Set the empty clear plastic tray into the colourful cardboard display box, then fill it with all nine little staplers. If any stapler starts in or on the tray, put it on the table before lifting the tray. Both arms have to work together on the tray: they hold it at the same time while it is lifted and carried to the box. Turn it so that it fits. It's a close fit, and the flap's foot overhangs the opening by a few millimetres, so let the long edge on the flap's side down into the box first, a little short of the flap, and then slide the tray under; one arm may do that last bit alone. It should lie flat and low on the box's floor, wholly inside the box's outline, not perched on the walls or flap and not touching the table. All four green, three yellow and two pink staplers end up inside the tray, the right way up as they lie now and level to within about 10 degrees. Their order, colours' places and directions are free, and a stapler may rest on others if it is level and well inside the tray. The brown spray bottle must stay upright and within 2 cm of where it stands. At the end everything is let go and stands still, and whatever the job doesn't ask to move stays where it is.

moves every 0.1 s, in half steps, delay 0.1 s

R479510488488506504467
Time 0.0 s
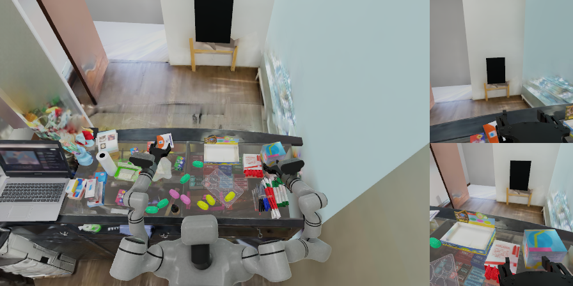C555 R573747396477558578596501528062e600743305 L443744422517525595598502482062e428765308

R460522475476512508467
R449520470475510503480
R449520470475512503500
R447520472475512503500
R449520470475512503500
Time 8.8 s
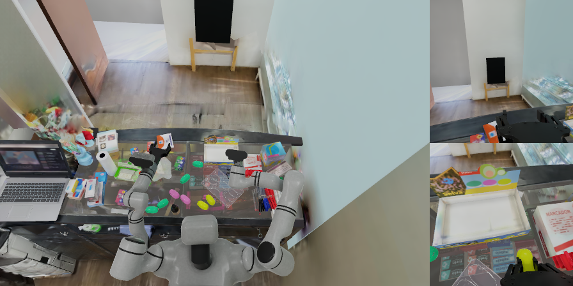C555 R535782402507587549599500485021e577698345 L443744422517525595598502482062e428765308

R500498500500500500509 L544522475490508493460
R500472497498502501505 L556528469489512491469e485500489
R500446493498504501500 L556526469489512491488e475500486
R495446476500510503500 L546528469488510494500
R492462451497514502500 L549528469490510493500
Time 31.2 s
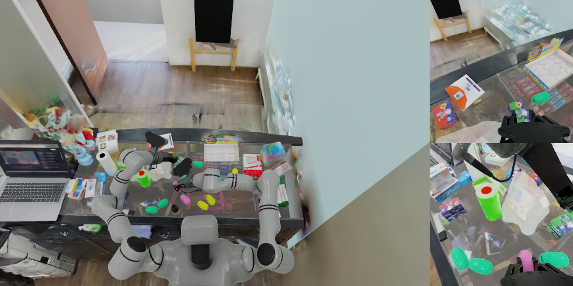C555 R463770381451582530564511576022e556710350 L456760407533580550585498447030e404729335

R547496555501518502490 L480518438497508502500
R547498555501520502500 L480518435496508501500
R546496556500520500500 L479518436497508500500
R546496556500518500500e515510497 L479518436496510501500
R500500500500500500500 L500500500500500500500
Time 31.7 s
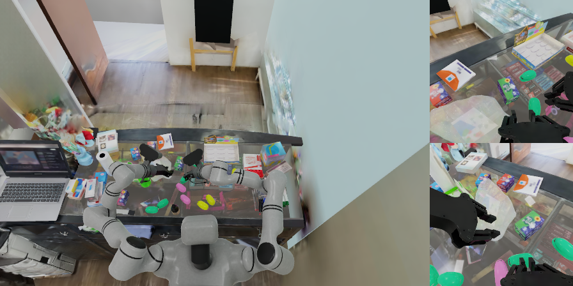C555 R474769395456581538575510565011e561709350 L451764391537581545580497440030e398734327

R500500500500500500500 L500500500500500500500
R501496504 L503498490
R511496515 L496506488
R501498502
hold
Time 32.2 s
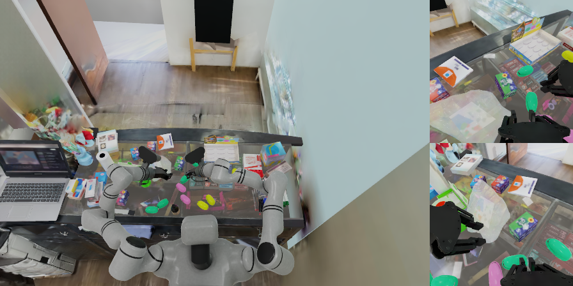C555 R474770394456582538575510565011e561711349 L451764390537581545580497440030e396734325

hold
R488502479504498499518 L486504478502510499500
R477508455508494497518 L474510454502520499500
R474512447508488497511 L463516443499520498500
R478508459508488497500 L464516440499520498500
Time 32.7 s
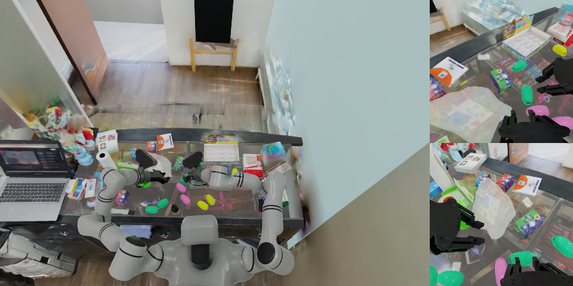C555 R471771388455580539573507568028e560711349 L447765383543580541572497430030e393736319

R486508473509490496500 L461516439500518500500
R489508478509490496500 L463516438500520500500
R491506481508492497500 L463516438499520498500
R491506484508492497500 L464516440499520498500
R492506486508490497500 L464518440499520498500
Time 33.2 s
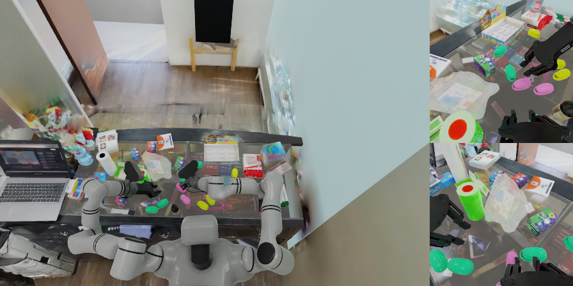C555 R468772382455579542567499574028e559712350 L439768367551579533555498417030e388739306

R492506486508490497500 L466516443499518498500e480492442
R496504491506494498500 L477512465499508498500e481486457
R495508489506494498500 L482508479499510498500
R495510489506492498500 L485508476500518497500
R495514486506492498500 L486510478499520498500
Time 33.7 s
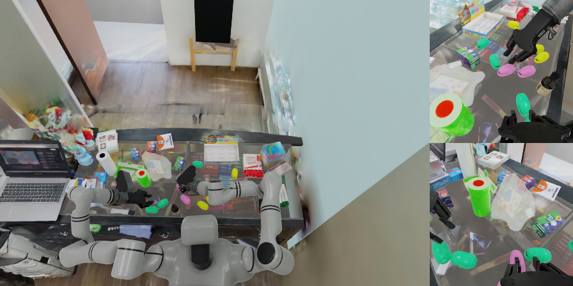C555 R467774380453577543562493578028e558713350 L433771358557578525541498409030e384737297

R496516491508492497500 L490508483499520498500
R497512492503494498500 L493506487500522497500e487476499
R498504497 L493508487502522499500e484472499
L489508491500518500500
L492508489502520499500
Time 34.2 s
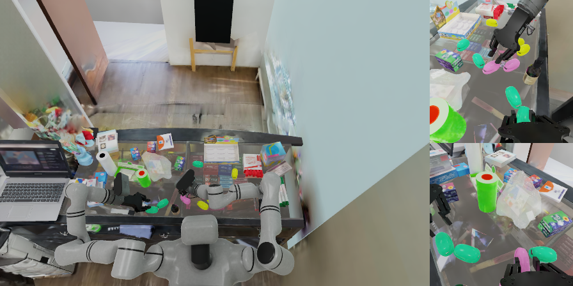C555 R466776379453576544558490581028e558714349 L431773353561578513522499402030e383733298

L496508491502520499500
L497510492499520498500e492478513
L498508497499514498500e490476507
L494506502502510499500
L497510500502516499500
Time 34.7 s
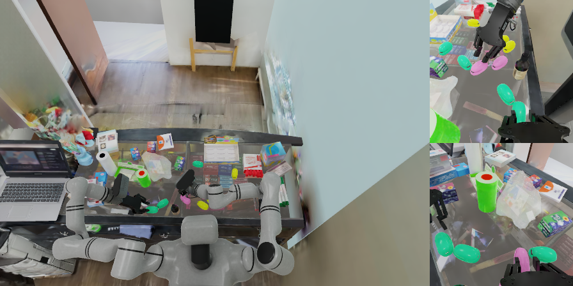C555 R466776379453576544558490580028e558714349 L430775351564577504505500400030e382730301

L497508500500514500500
hold
Le495490496
Le494490495
hold
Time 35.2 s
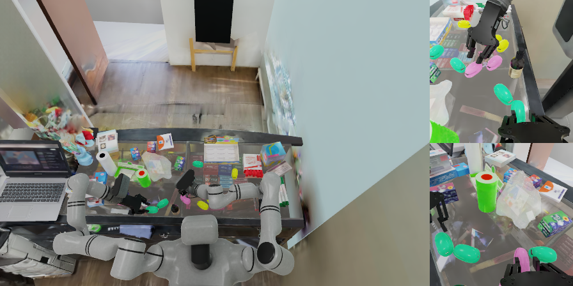C555 R466776379453576544558490580028e558714349 L429776351564577500499500400030e382729303

hold
hold
hold
R497504502500502500513
R495510504502506499513
R494512505502506499508
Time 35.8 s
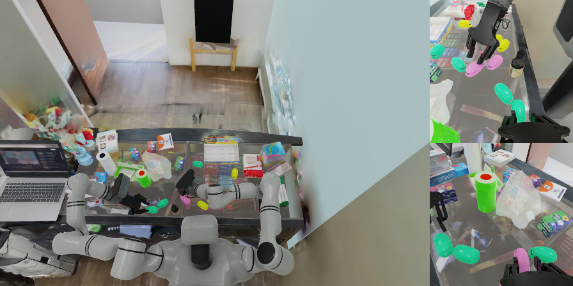C555 R466777379454576545561490579040e558715349 L429776351564577500499500400030e381729303

R490512503
R492512506
R491510504
R495506504
R495506504
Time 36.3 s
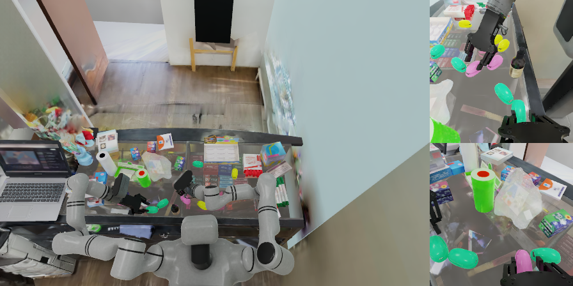C555 R464779380454576546561489578041e555717349 L429776351564577500499500400030e381728303

R495510506
R495508504
R498504501
hold
hold
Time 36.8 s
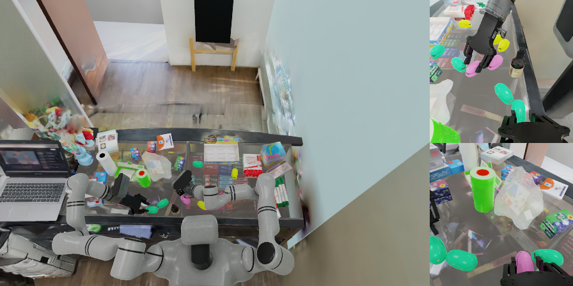C555 R464781381454576546561489578041e554718349 L429776351564577500499500400030e381728303

hold
R500500500500500500470
R500500500500500500470
R500500500500500500481
R500500500500500500492
R500500500500500500492
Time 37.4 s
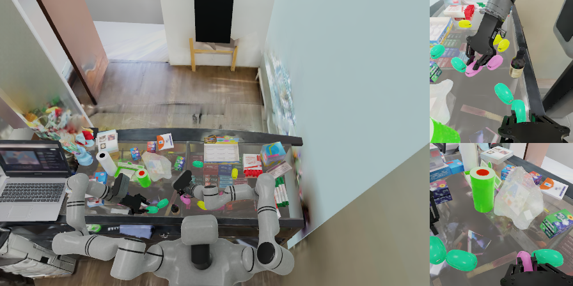C555 R464781381454576546561489578019e554716349 L429776351564577500499500400030e381728303

R500500500500500500492
R501472502500504500490
R502446503500506500490
R511436519501510502490
R527448534501516502490
R540466548503520500490
R544480554502520499490
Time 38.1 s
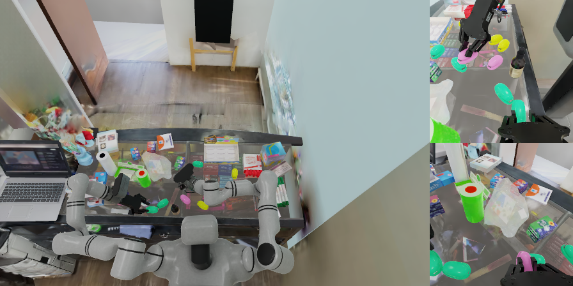C555 R469770387459576551570490571019e555711350 L429776351564577500499500400030e381728303

R546490556500518500490
R547494558500518500490e520508498
R547498555500520500490e516512498
R546500553500520500490
R545500551500518500490
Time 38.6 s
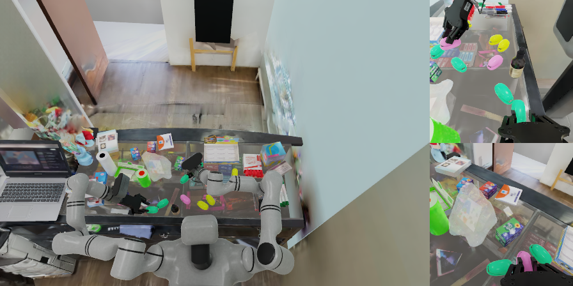C555 R480769401469576557580489559019e559711350 L429776351564577500499500400030e381728303

R548496556501518502490
R547496555501518502490
R547496555500520500490
R546496556500520500490
R544494554501518502490
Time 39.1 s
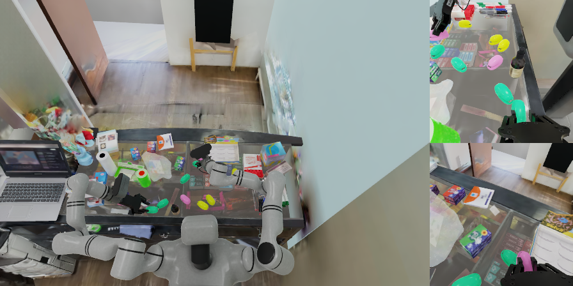C555 R493769415479576561589489544019e561711349 L429776351564577500499500400030e381728303

R543494553501518502490
R546496556501518502490
R544496554501518502490
R542496554500518500490
R540500552500518500490
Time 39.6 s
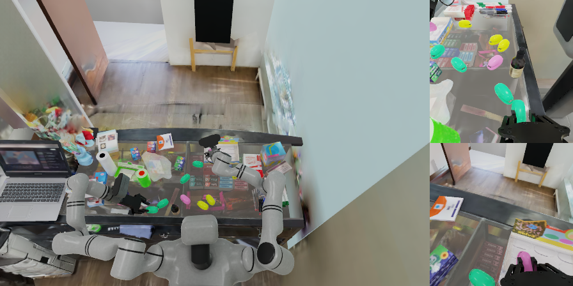C555 R505769429490576564595489529019e560711350 L429776351564577500499500400030e381728303

R534504547501516502490e481510501
R521504529501510502490e487512499
R512508516498510501490
R511512515498514501490
R505510514501518502490
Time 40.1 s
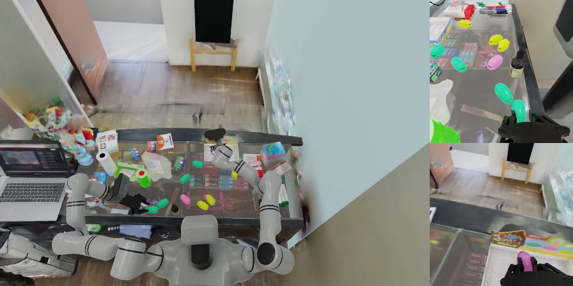C555 R512771437498576565598490516019e555712350 L429776351564577500499500400030e381728303

R500512507500518500490
R497514502500516500490
R497514500502516499490
R496516498500508497490
R494514499
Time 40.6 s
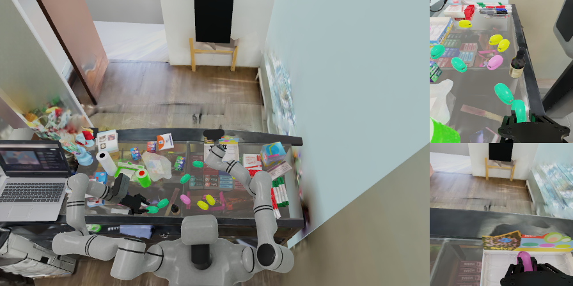C555 R513775438507576565599489502019e548713350 L429776351564577500499500400030e381728303

R497512500
R500514500
R500512500
R498510501
R498510501
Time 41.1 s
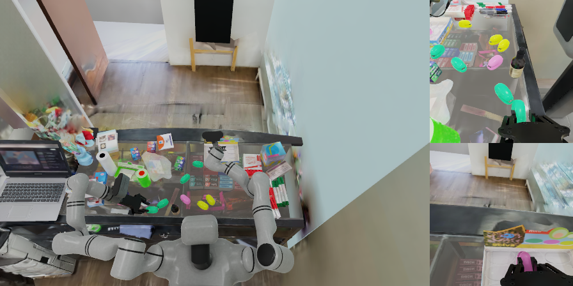C555 R512778438507576565599489502019e547715349 L429776351564577500499500400030e381728303

R500510500
R500506500
hold
hold
hold
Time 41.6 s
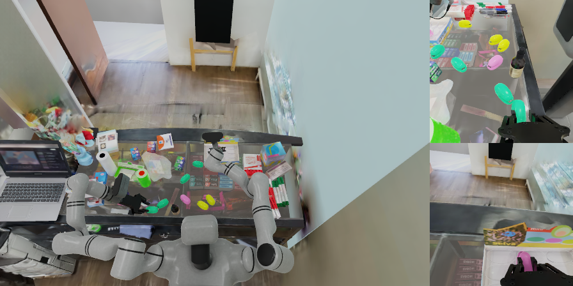C555 R512779438507576565599489502019e547715349 L429776351564577500499500400030e382729303

R500498500501500502514 L504504499500504500512
R500496500501500502511 L510508500500508500512
R501488502500500500507 L513510501500508500508
R500480500 L513508501500510500500
R498468501 L512510499500508500500e499490508
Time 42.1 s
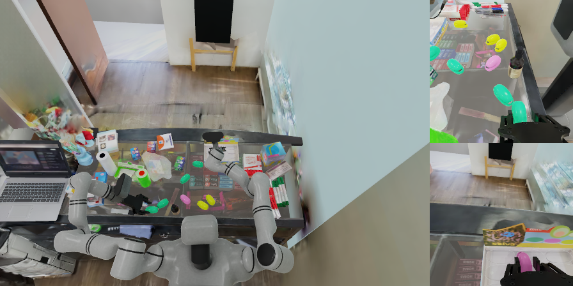C555 R513778438507576565599489502029e547715349 L431778351564577496493500400042e382729305

R498466501 L510508500e497490502
R497474500 L504504502
R497480500 L504504499
R497480500 L504506499
R497480500 L504506499
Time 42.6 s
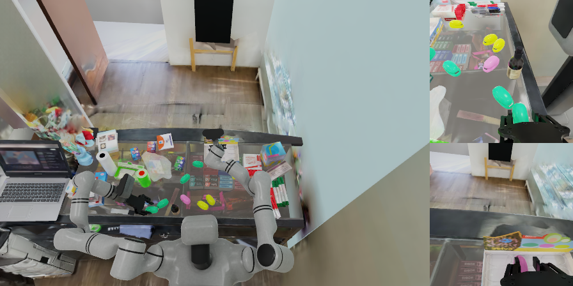C555 R513772438507576565599489502029e547712350 L433780351564577495492500400042e382728305

R497482500 L504506499
R497484500 L503504498
R497490500 L506508498e497494500
R497494500 L509510499e499496498
R497496500 L504506499
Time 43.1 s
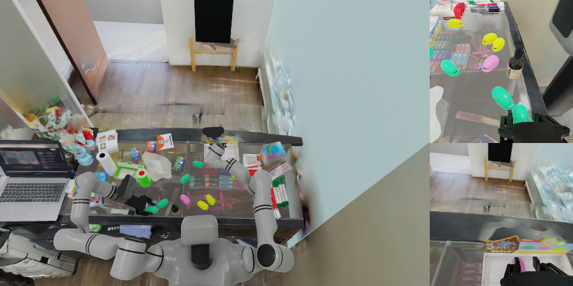C555 R513770438507576565599489502029e547710350 L434782351564577495492500400042e382728305

hold
hold
hold
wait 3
R521490495500502503500 L500500500500502500470
R543478488 L500500500500502500470
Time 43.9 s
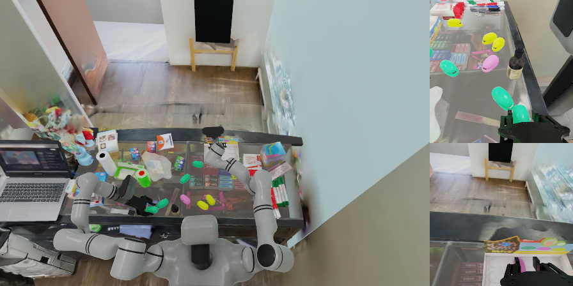C555 R513768437506576565600490503029e550710350 L435782351564577495491500400031e382728304

R565474487 L501472502500496500482
R565474487500506503500 L502446503500492500491
R564472493500506503500 L513442518502486499491
R564470500501504502500 L524454530500478500492
R563470511501504502500 L536470543501476502490
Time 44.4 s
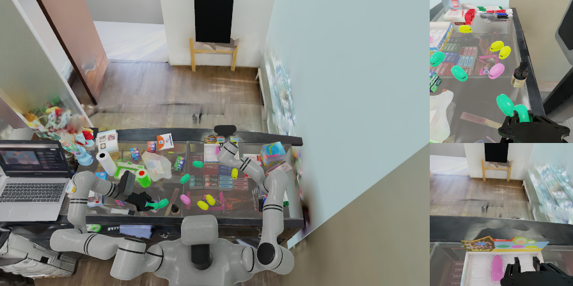C555 R528761435506576565600492500029e562707349 L438772354564576502504499400021e381725305

R560470518500504503500 L542482548503478500490
R550472528501504504500 L546492550503478500490
R545474534501506504500 L546496550503478500490
R530484525500504503500 L546496550503478500490
R516486518501504504500 L549498551503476500490
